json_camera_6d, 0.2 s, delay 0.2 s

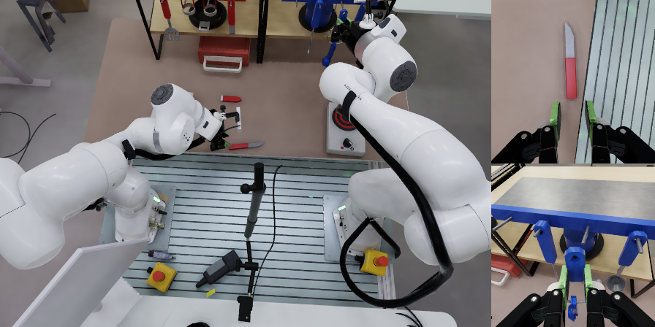R 294 -425 1022, -18 -69 70, 98 -18 8, 21. L -70 -81 1162, 43 28 86, 12 92 -36, 34. Camera 1130, 1 -36 -93
{"right": {"position": [0.294, -0.425, 1.022], "rotation": [-0.070, -0.702, -0.709, 0.981, -0.178, 0.080], "gripper": 0.021}, "left": {"position": [-0.070, -0.081, 1.162], "rotation": [0.896, -0.258, -0.362, 0.120, 0.924, -0.362], "gripper": 0.034}}

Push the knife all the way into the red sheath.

{"right": {"position": [0.296, -0.426, 1.025], "rotation": [-0.069, -0.704, -0.707, 0.982, -0.173, 0.078], "gripper": 0.000}, "left": {"position": [-0.069, -0.082, 1.162], "rotation": [0.896, -0.259, -0.362, 0.121, 0.924, -0.362], "gripper": 0.033}}
